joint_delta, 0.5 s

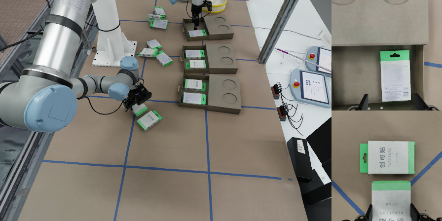R joints 18 -114 119 -52 103 122, 208 -473 46, -2 2 -100, -70 -71 0, 72. L joints -43 -122 -87 -99 -119 -66, 533 255 71, 0 -1 -100, 14 -99 1, 85. Camera 410 -1151 985, -3 57 -82, 100 6 0

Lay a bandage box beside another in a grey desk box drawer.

R662708507240602210499 L496708325489429903502
